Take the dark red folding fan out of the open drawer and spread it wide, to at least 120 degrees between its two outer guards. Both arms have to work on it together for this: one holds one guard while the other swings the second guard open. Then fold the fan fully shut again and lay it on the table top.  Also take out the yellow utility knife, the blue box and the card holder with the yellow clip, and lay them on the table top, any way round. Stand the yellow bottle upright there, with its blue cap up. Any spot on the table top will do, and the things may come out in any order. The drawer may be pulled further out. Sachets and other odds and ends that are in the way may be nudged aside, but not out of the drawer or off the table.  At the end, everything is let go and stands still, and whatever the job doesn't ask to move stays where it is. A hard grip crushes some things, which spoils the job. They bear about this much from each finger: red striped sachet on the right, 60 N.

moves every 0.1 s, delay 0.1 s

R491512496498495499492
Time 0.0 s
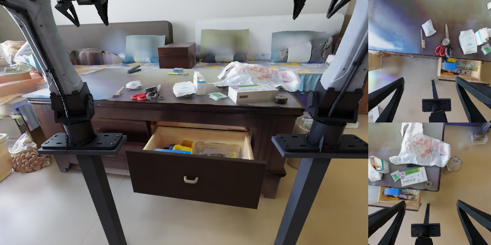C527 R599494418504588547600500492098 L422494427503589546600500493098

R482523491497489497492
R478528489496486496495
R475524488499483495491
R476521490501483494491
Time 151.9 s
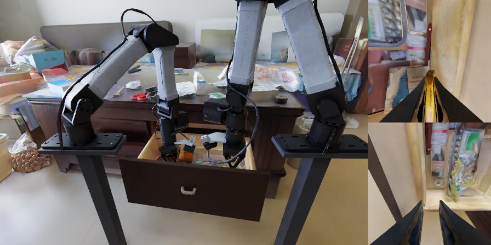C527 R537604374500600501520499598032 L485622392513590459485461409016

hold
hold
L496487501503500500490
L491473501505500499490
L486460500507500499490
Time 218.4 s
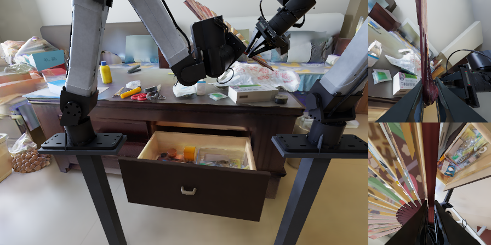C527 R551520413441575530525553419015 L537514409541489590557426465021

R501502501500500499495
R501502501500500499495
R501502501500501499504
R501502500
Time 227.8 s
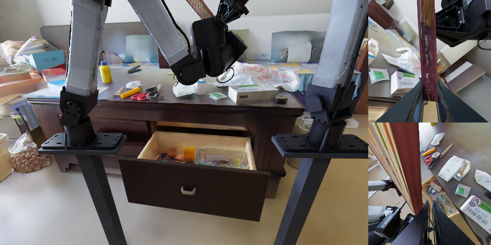C527 R525498426436574518559534573009 L538513408544488589555425463021

R480485491515484500500 L496502504
R481486491514484500500 L497502504
R480487490514484500500 L497502503
R480487489513484500500 L498501502
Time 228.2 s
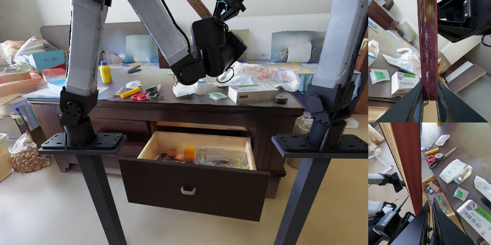C527 R523497424437575518554526580009 L537513408543489589556426463021

R480488489513484501500 L498501502
R481487489512485501500 L498501501
R483488491510487502500
R485488493509489502500
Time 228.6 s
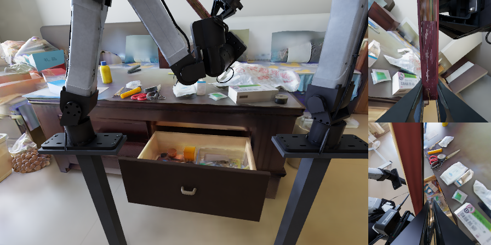C527 R521496423437576518549521585009 L537514408542489590557426464021

R486488494508490503500
R486488494507491504500
R485488494507491504500
R485488494507491504500
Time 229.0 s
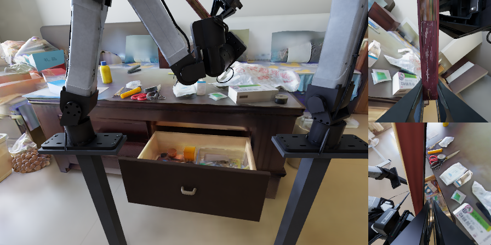C527 R521496422438576518548519586009 L537514408542489590557426464021

R487489494506492504500
R489490495504494504500
R493491498503496504500 L502500499
R495492500502498504500 L502500499
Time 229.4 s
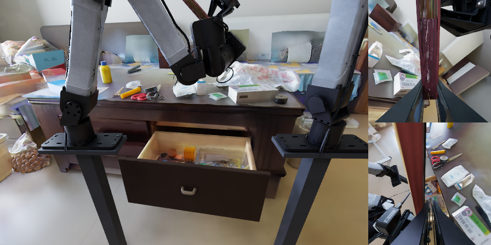C527 R519495421437576517543516589009 L536514408541489591558426465021

R496494500502499504500 L502500499
R497495501501500503500 L502500499
R498496501 L502500499
R499497501 L502500499
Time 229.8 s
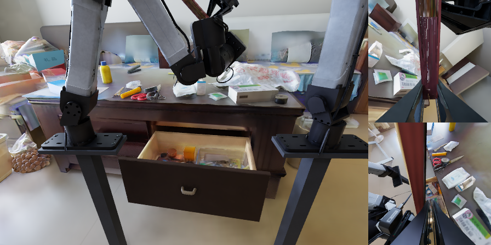C527 R518494421435574516541516590009 L536514408541489591557426465021

R500498501 L502500499
L502500499
hold
hold
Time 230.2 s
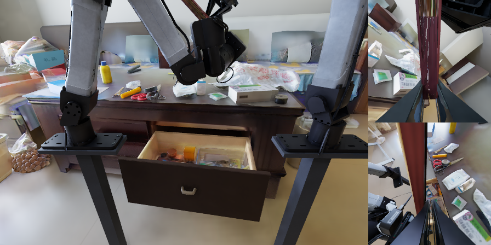C527 R517494421434573516540516590009 L536514408541489590557426465021

R502500500
R502500500
R502501500
R502501500
R502501500
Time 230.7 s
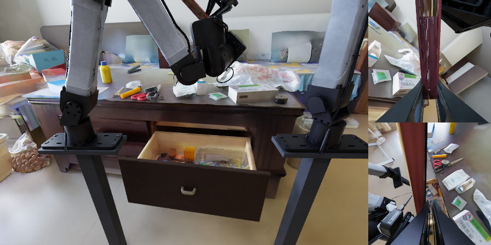C527 R517493421434573517541516590009 L537513408542489590556425464021

R502501500
R513492501501502499500
R524482503502503499500
R529478503503504499500
R538474507505506500500 L498501502
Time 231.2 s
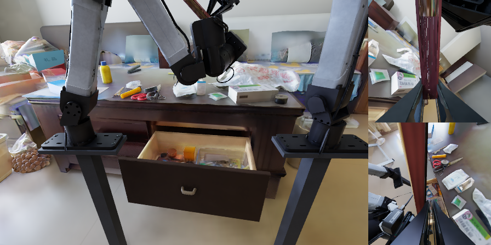C527 R519490421433572518541516590009 L538514408545488589556426462021

R545479511506509499500 L496501502499497500490
R544486515506511497500 L494499503499496499490
R542491518506512496500 L486496516498494501490
R540493519507512495500 L479493528498492504490
